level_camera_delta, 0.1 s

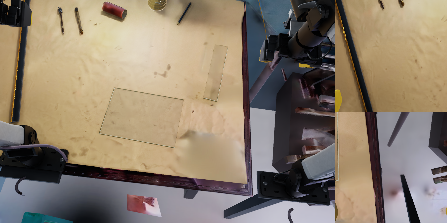R 349 607 471, 3 97 24, 99 1 -15, 94. L -402 507 519, 8 88 48, 99 -2 -13, 94. Camera 820, 2 89 45, 100 -2 0

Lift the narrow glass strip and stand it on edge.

R480515514497505501500
